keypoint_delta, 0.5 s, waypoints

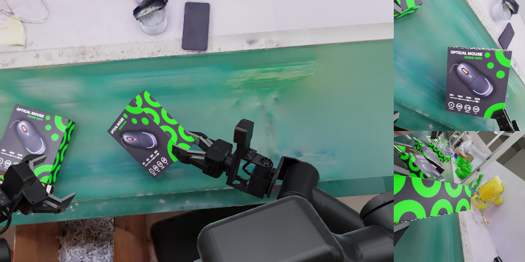R -36 940 140, -88 24 41, 46 63 62, 57. L -316 908 61, 54 71 44, 64 0 -77, 107. Camera 1080, 0 98 18, 100 0 0

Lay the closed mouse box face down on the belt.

R553472513519532521481457483 L500500500497500504503500497
